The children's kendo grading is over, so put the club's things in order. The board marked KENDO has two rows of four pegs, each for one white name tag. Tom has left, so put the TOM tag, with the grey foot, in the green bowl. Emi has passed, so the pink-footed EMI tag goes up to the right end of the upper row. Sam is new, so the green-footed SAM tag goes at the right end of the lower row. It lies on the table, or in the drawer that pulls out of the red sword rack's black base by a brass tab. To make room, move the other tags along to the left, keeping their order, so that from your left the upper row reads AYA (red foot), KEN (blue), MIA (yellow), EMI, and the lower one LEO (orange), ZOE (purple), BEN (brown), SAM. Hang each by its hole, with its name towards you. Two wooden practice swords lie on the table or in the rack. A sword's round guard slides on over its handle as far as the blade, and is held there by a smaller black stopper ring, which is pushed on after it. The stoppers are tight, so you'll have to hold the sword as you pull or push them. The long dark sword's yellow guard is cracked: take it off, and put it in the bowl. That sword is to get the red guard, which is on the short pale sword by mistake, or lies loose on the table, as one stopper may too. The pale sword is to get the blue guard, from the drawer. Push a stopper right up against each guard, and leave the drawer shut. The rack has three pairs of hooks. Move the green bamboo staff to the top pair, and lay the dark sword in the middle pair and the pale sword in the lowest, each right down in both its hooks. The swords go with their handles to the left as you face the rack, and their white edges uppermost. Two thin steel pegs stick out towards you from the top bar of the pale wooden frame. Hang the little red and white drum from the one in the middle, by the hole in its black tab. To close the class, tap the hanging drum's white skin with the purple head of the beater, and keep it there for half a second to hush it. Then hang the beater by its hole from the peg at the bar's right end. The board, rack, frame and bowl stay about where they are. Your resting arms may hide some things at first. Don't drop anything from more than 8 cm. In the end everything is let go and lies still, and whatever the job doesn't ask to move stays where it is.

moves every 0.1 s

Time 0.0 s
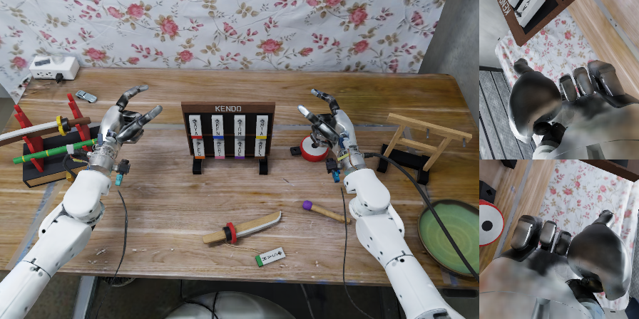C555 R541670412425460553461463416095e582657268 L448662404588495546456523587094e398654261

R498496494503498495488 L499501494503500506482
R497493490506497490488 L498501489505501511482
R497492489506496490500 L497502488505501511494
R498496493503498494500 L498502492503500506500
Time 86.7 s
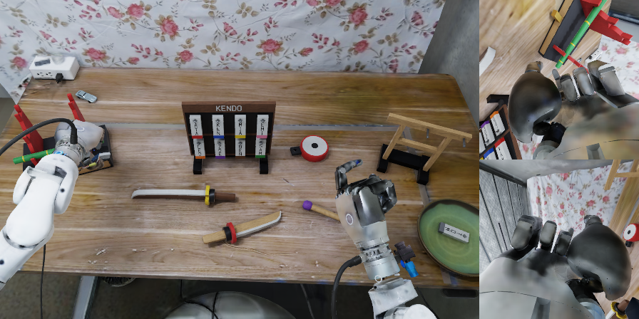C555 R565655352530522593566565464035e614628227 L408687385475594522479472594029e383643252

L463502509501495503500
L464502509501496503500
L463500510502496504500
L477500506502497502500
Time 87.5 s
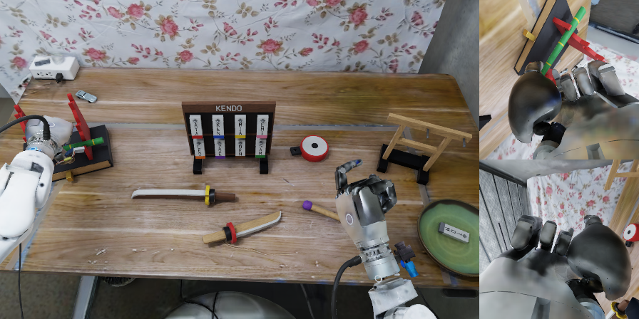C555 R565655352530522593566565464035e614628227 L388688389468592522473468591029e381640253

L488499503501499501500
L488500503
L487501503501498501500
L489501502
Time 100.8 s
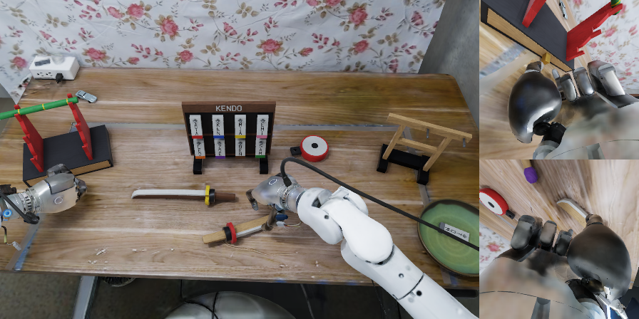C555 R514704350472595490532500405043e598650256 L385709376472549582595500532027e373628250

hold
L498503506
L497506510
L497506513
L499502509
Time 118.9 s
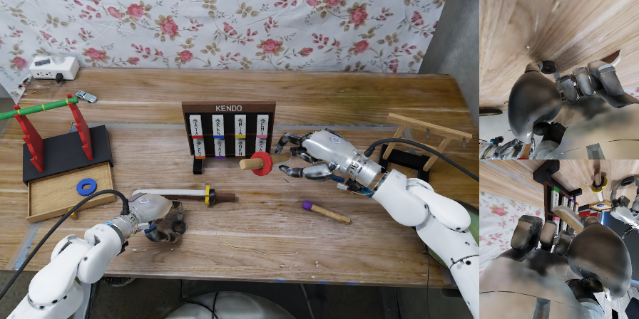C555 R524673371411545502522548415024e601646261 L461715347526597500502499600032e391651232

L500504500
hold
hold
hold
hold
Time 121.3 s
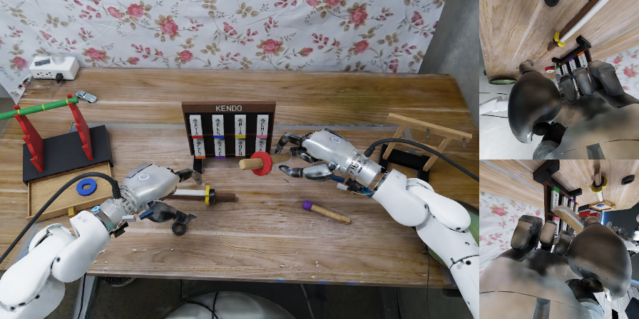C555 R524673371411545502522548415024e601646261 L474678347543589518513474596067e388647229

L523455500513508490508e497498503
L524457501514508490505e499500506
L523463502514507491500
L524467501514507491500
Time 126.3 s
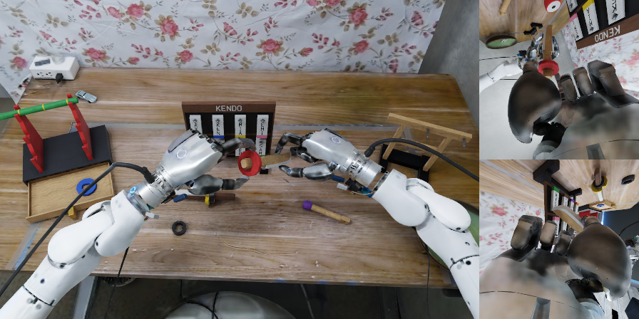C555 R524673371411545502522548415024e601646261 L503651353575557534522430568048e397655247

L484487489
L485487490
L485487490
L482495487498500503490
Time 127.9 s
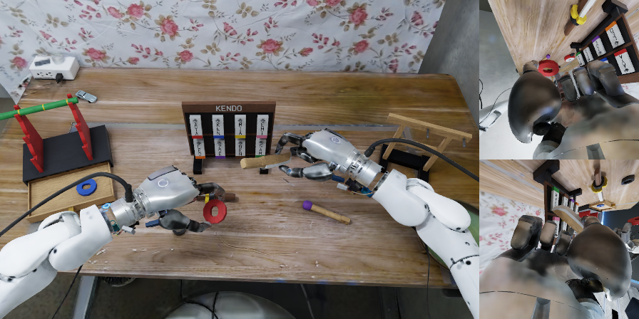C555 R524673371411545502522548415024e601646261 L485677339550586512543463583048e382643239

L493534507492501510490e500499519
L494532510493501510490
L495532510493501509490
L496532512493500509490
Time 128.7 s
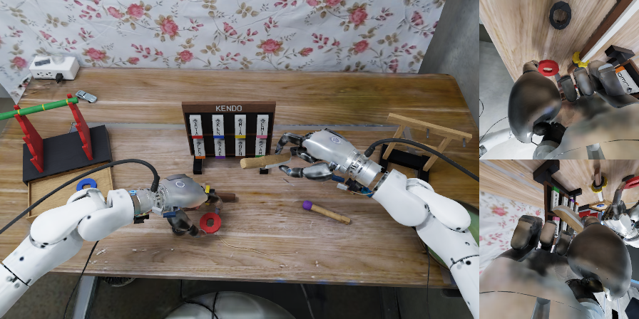C555 R524673371411545502522548415024e601646261 L481704346526596490551496586048e387646256

L500515507498500503490
L500517505499500502490
L499518503498500502490
L500513502
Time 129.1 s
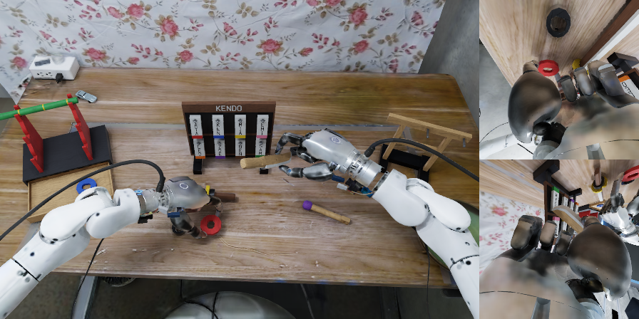C555 R524673371411545502522548415024e601646261 L481709347523597488551499586048e389648258

L500510502
L500510501
L500509500
L500509501
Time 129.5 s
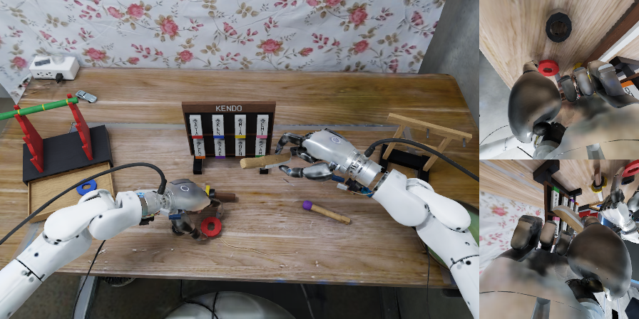C555 R524673371411545502522548415024e601646261 L481713347523597487551500586048e390648259

L500509501
L500509501
L500506500
L500503500
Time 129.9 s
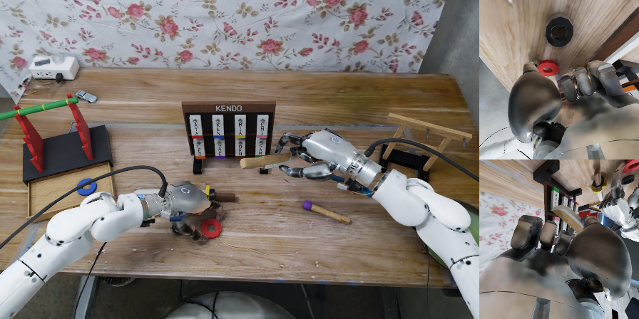C555 R524673371411545502522548415024e601646261 L480716348523597487551500586048e391649259

hold
hold
hold
L500501500500500500520
L500501500500500500520
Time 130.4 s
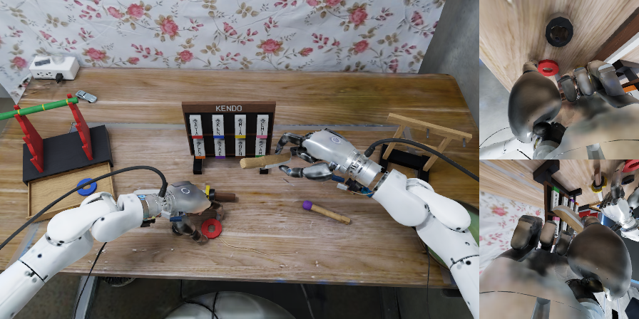C555 R524673371411545502522548415024e601646261 L481716348523597487551500586055e391649259

L500501500500500500513
hold
hold
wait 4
L500488500
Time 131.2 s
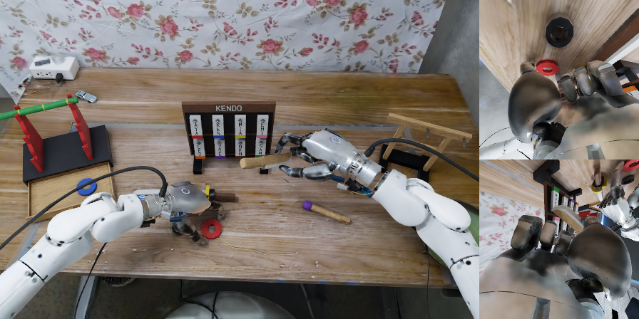C555 R524673371411545502522548415024e601646261 L481716348523597487551500586062e391649259

L500475500
L491466504500496500500
L482465507500491501500
L474472508500487501500
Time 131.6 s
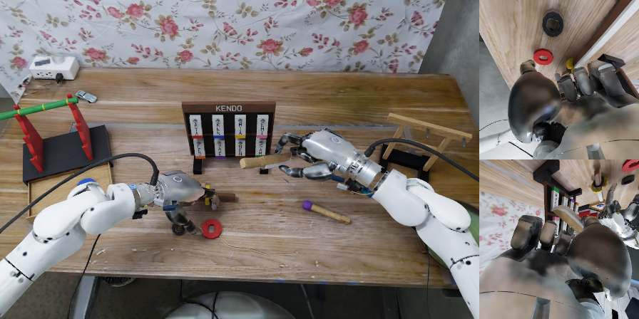C555 R524673371411545502522548415024e601646261 L478705349523596488545500589062e388647257

L471477507501485500500
L467485506500483500500
L466489505499483500500
L465494506499482501500
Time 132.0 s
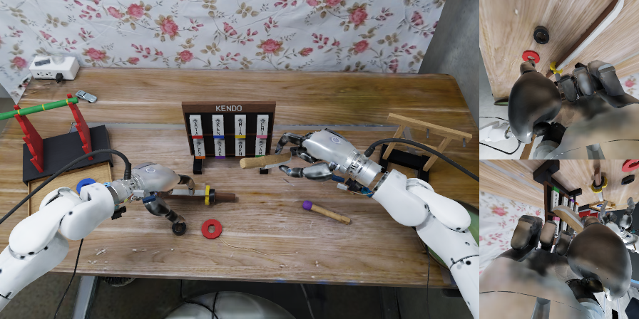C555 R524673371411545502522548415024e601646261 L464697354526596495520499598062e384644247

L465496507499481501500
L466498507499481500500
L466499507500482499500
L466500508500481500500
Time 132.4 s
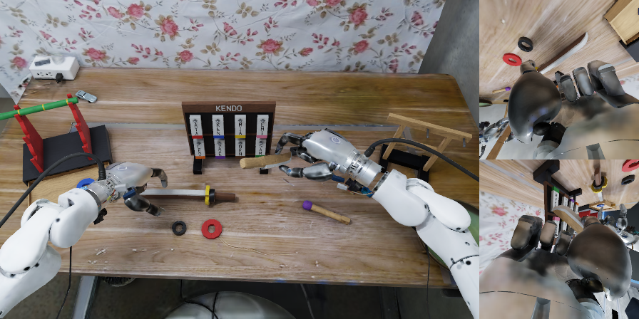C555 R524673371411545502522548415024e601646261 L449696358526597502493499600062e384645240

L466500508500481500500
L469498508500482499500e504504492
L468498508499481499500e504504496
L467498510500481500500
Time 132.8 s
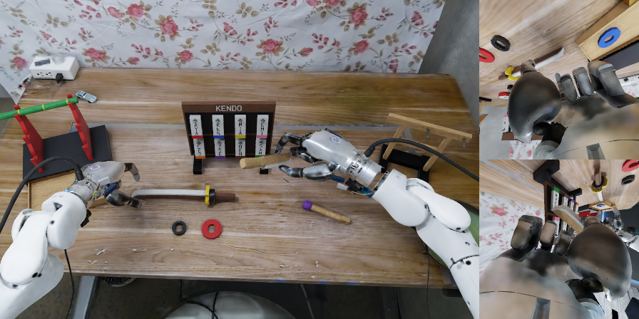C555 R524673371411545502522548415024e601646261 L434695362524597509466499594062e386647237

L470498509500482499500
L470498510500482499500
L470497511500481499500
L470498512500481499500
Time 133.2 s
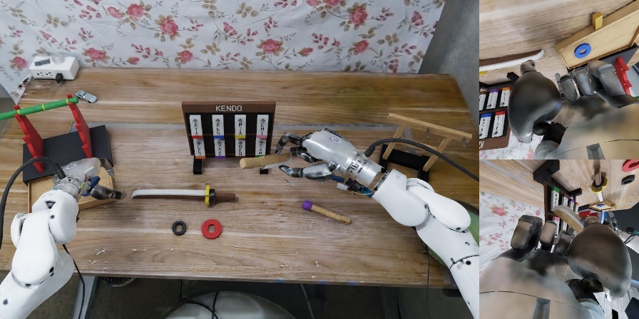C555 R524673371411545502522548415024e601646261 L422695365521597515445499583062e389650238

L470499512500482499500
L469501512500482499500
L469503512500481499500
L473507511500484499500
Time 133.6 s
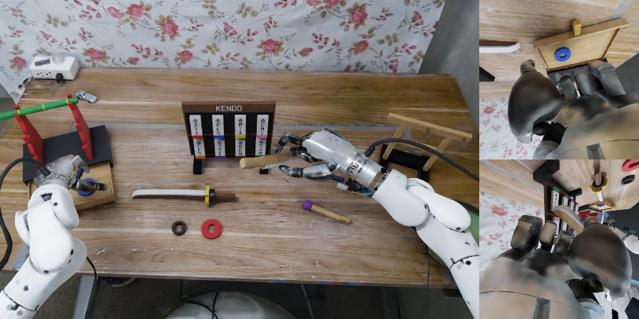C555 R524673371411545502522548415024e601646261 L407696370516597521423499563062e394654245

L480509510500487499500
L483509508500489500500
L492505505500494500500e517511505
L494505504500496499500e519512501
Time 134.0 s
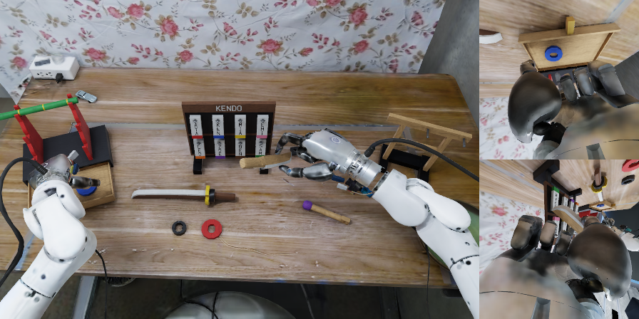C555 R524673371411545502522548415024e601646261 L401698372512597523416498554062e398656249

L493508502500495498500
L491509501499494499500
L492505502500495500500
L494503503500496500500e516508502
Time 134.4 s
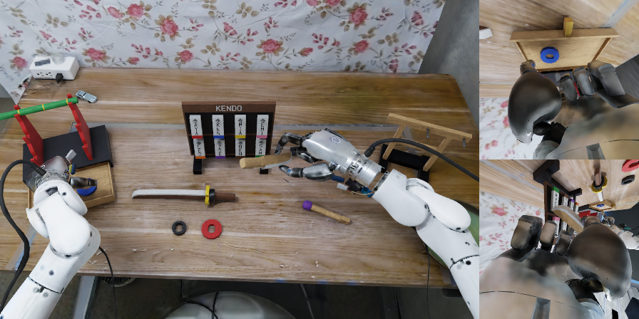C555 R524673371411545502522548415024e601646261 L398701373512596523412499548062e402659250

L494504502500497499500e518509500
L495507501499496498500
L494507500499496499500
L497503501
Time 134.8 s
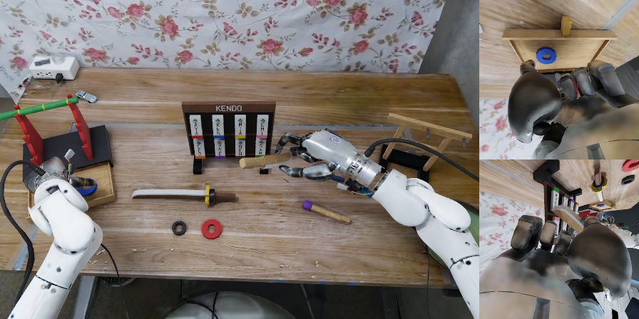C555 R524673371411545502522548415024e601646261 L395703374511597523410500544062e408661251

Le510504499
Le509504498
L500502499
L499502498
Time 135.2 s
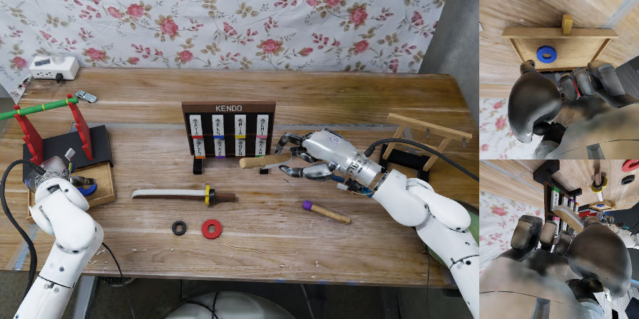C555 R524673371411545502522548415024e601646261 L395702374511597524410500544062e410662251

hold
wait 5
L501509500500499500500
L501516500500498500500
L502520499499497499500
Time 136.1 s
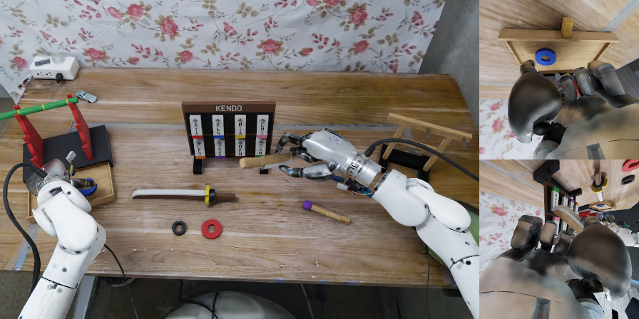C555 R524673371411545502522548415024e601646261 L395705374510596524409499542062e411663251

L502513499e515505498
L502509500e515505498
L501509500
L500512499500498500500
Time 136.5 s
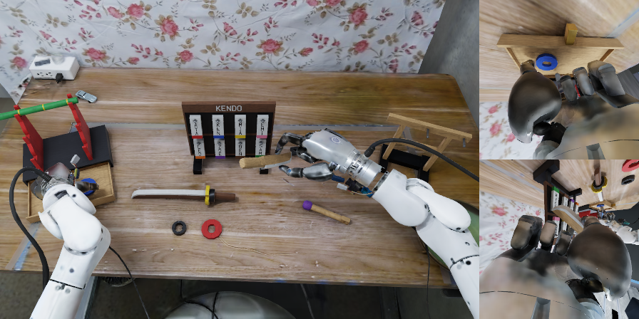C555 R524673371411545502522548415024e601646261 L395709374510597524409500541062e416664250

L501510499
L502509499
L502509500
L501509500499499500500
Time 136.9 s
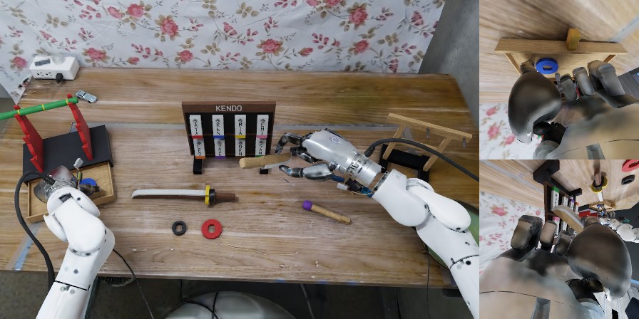C555 R524673371411545502522548415024e601646261 L395713374510597524408500539062e418665250

L500506499500499500469e508502501
L501501501500499500469e507502500
L500501500500499499487
L500501500500500499487
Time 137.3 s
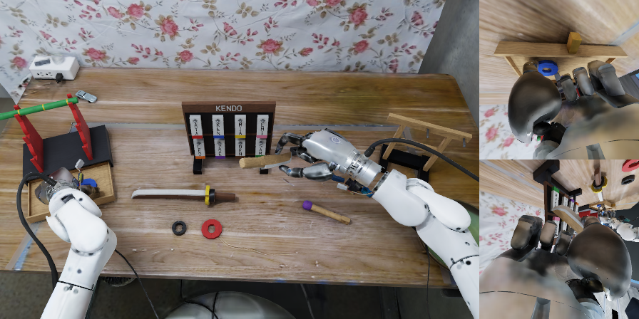C555 R524673371411545502522548415024e601646261 L395713374510597524408500539049e420665250

L500500500500500500487
hold
hold
hold
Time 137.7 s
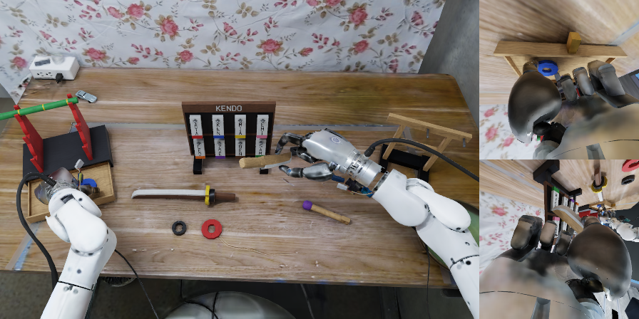C555 R524673371411545502522548415024e601646261 L395713374510597524408500538049e420665250

hold
L500483501
L500466501
L506455502504504501490
L514457500506507501490
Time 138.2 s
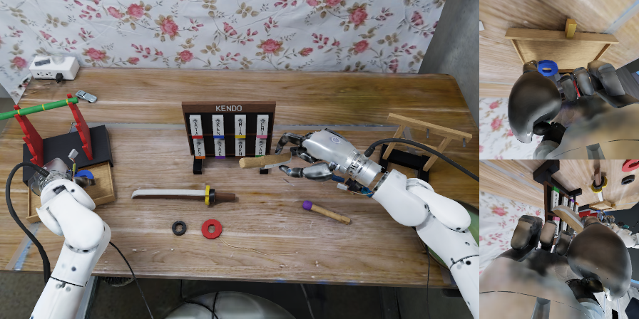C555 R524673371411545502522548415024e601646261 L397701374511596526409499541049e416664250

L523470493507511500490
L528478490507513500490e497501467
L527483487507513500490e497501464
L526483487508513499490
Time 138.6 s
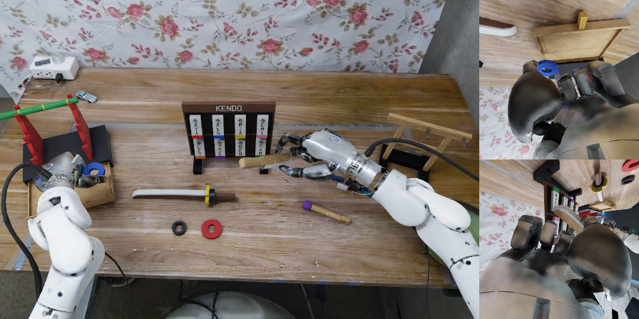C555 R524673371411545502522548415024e601646261 L409691372517593533418494557049e414664239

L526482487508513500490
L525482487508512500490
L526482488508513500490
L526482488508513500490
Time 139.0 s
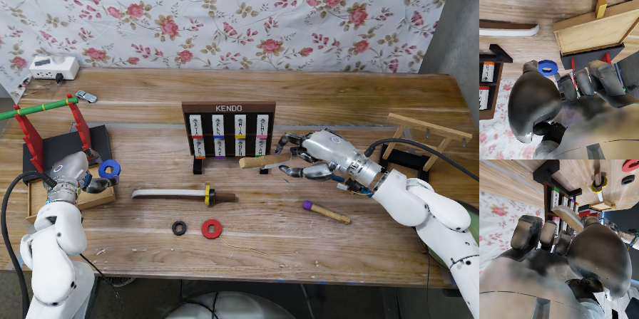C555 R524673371411545502522548415024e601646261 L420685369523589540428488569049e412663229

L524482489508512501490
L525482489508512501490
L526482489507513500490
L526482489507513500490
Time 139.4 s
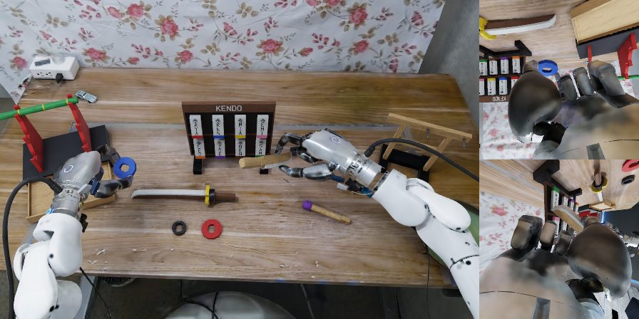C555 R524673371411545502522548415024e601646261 L433676365532583545444478580049e409659219

L525481490508513501490
L525481490508513501490
L525481490508513500490
L525481491508513500490
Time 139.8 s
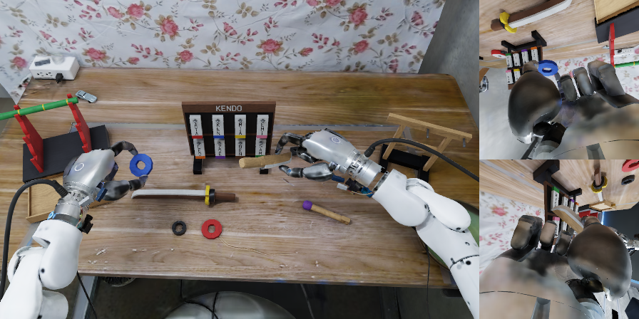C555 R524673371411545502522548415024e601646261 L444668362541578548460469586049e405656215

L526482491508513500490
L526482491508513501490
L525483491508512501490
L525482492508512500490
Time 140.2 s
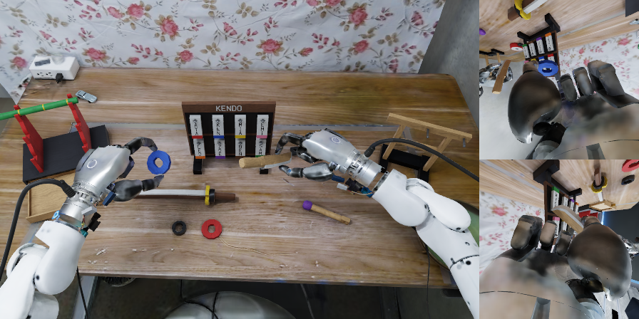C555 R524673371411545502522548415024e601646261 L456660358550572548476458588049e400654215

L526482492508513500490e484493510
L526481493509513501490e483493514
L527481493509513501490
L529481493508514500490
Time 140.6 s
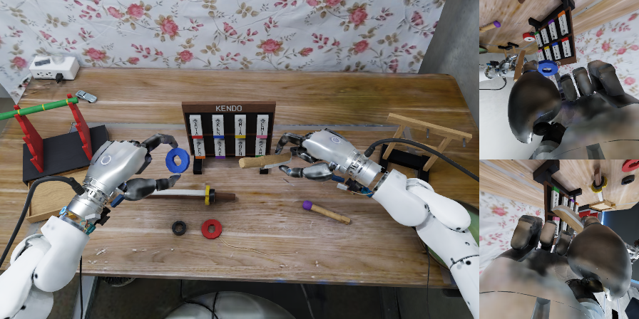C555 R524673371411545502522548415024e601646261 L466653355558567546490449585049e396652219

L528481494508514500490
L527480494509513500490
L528480494509513500490
L529479494509513500490
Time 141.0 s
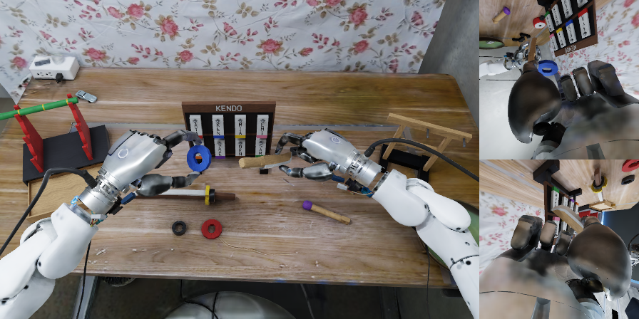C555 R524673371411545502522548415024e601646261 L479645352568561541508438578049e392651228

L529479494509513500490
L529479494509513500490
L521487498506509500490
L512494502503505500490
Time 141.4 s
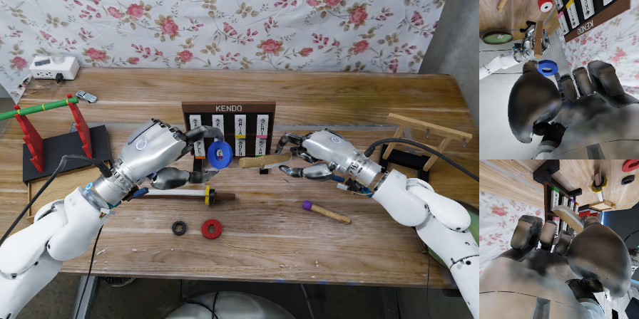C555 R524673371411545502522548415024e601646261 L489639350573558536519431570049e392652238

L508499503
L508500502501502500490
L508500502502502500490
L507500503502502500490
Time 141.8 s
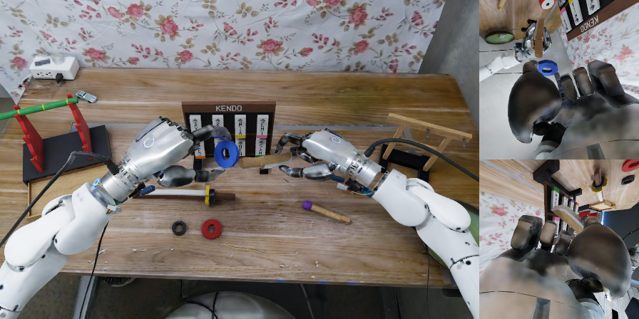C555 R524673371411545502522548415024e601646261 L492639350574557535521430568049e392652241

L505499502
L502499501
hold
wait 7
L502502500
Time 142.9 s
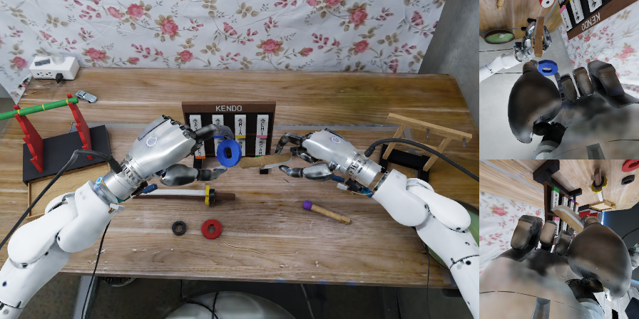C555 R524673371411545502522548415024e601646261 L493639351574557535522430568049e393653242

L504505499
L504506499
L503506499
L503506499500501500490
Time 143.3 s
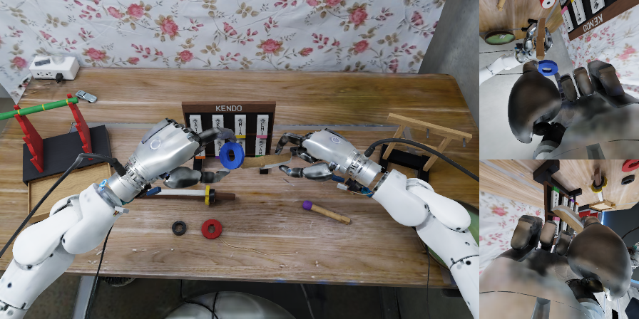C555 R524673371411545502522548415024e601646261 L494641350575557535522430567049e394653242

L504506499
L504506500
L504505499
L503505499501500500490
